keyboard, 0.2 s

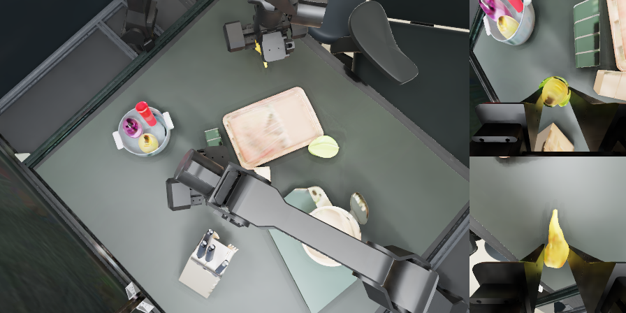R 61 710 418, -3 100 9, -98 -1 -22, 28. L -75 688 58, -40 91 14, 91 38 15, 33. Camera 756, -1 98 18, 100 1 0

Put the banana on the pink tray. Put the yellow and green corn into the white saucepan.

R> r1 x28 L> r1 x33
